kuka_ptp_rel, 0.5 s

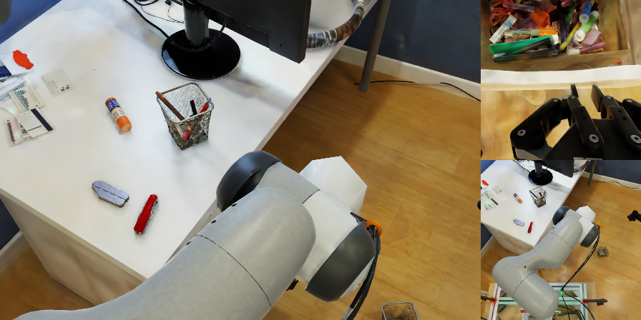R joints -37 84 10 -82 48 154 37, 518 -201 -300, 23 42 -88, 89 -46 1, 27. Camera -94 -152 900, 62 6 -78, 10 -99 0

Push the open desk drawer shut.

PTP_REL {A1 -0.49, A2 3.39, A3 3.96, A4 3.22, A5 1.00, A6 -2.71, A7 -1.54}
GRIP(26.3)
